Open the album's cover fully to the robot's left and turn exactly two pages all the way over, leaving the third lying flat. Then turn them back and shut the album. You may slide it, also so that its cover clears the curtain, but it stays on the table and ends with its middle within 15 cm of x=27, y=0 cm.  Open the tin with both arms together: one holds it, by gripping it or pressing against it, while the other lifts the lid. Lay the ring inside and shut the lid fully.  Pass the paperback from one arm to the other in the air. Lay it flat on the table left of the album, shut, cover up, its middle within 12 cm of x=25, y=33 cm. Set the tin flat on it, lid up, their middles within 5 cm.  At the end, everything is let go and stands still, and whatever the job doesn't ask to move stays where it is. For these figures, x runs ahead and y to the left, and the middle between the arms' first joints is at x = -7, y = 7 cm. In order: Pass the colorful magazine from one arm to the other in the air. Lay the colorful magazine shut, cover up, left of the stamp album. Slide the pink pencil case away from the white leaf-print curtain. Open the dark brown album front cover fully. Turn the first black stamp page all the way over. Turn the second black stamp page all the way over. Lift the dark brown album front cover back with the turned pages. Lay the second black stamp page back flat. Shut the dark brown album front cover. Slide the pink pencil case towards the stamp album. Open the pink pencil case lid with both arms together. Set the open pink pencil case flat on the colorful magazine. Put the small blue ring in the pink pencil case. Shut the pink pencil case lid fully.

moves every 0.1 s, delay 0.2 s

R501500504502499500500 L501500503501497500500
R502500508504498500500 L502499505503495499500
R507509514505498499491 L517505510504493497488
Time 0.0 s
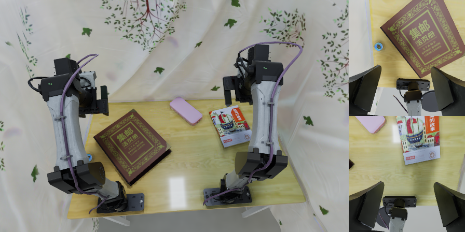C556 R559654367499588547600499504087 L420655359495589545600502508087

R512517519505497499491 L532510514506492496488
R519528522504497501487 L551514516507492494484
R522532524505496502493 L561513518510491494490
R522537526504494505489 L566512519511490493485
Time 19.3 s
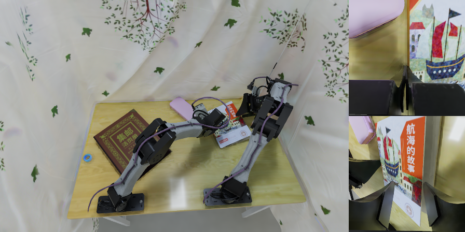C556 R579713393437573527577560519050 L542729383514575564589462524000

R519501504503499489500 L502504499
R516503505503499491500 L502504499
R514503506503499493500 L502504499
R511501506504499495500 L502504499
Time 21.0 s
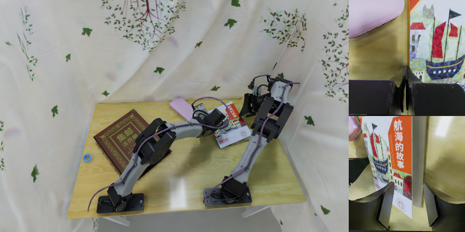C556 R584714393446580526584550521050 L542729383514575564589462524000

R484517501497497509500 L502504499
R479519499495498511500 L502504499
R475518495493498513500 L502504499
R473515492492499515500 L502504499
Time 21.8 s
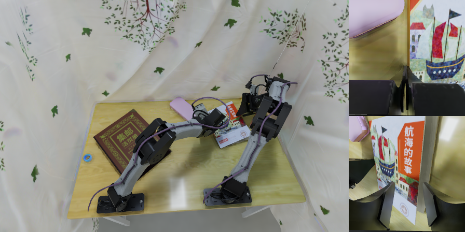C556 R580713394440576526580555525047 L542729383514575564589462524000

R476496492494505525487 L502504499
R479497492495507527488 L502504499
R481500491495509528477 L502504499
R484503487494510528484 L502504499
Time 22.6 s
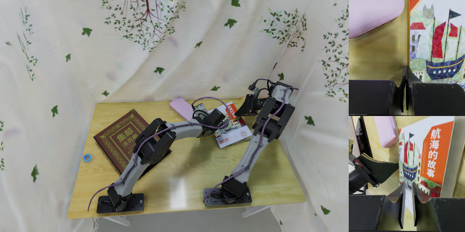C556 R573708392423555533563575521006 L542729383514575564589462524000

R490508491492503512500 L502504499
R491507492493503511500 L502504499
R493506494493502510500 L502504499
R493507494493502510500 L502504499
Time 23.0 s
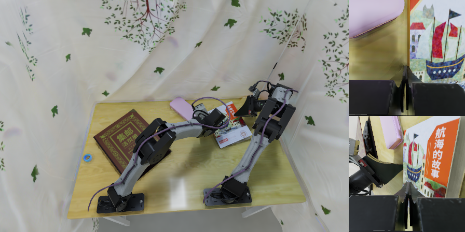C556 R572708391421551534559578520000 L542729383514575564589462524000

R493507493493502509500 L502504499
R494508494494502508500 L502504499
R496508495494502506500 L502504499
R497505497496501504500 L502504499
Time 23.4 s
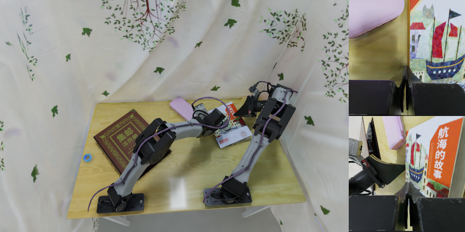C556 R571708391419548534556581518000 L542729383514575564589462524000

R498502498 L502504499
R499499499 L502504499
L502504499
L502504499
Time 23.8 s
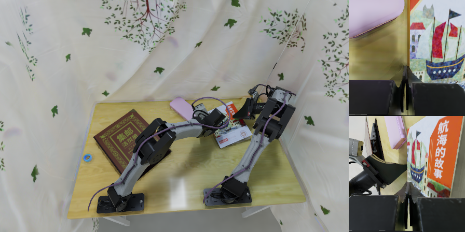C556 R570710390417545533552584515000 L542729383514575564589462524000

L502504499
L502504499
L502504499
R502501499499499498514 L502504499
R503502498498499496507 L502504499
R509503499498497490518 L502504499
R514503500497495484511 L502504499
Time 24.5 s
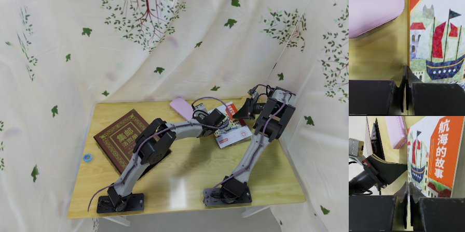C556 R570710389417545533552584514005 L542729383514575564589462524000

R522501505498492477527 L502504499
R526498509500491473518 L502504499
R527497510500491472525 L502504499
R523500509498491473515 L502504499
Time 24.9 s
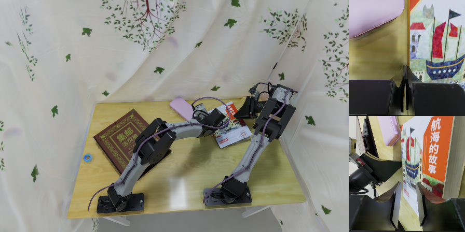C556 R574709390422555530561578516031 L542729383514575564589462524000

R517501508498492478509 L502504499
R514503508499494482500 L502504499
R511509505499496487500 L502504499
R510513505499497490500 L502504499
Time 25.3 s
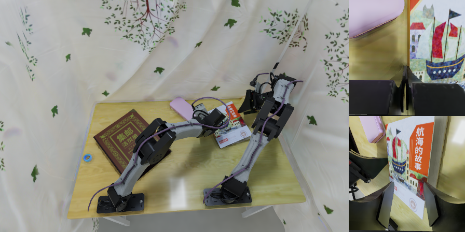C556 R580707394434570527575562523051 L542729383514575564589462524000

R509520506500498491500 L502504499
R508525508501498492500 L502504499
R508529508502498492500 L502504499
R507531507501498493500 L502504499
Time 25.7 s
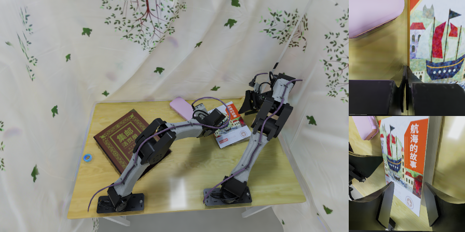C556 R581708393436573524577560522051 L542729383514575564589462524000

R506529506501498493500 L502504499
R506526506501498493500 L502504499
R506520506501499493500 L502504499
R506514507502499493500 L502504499
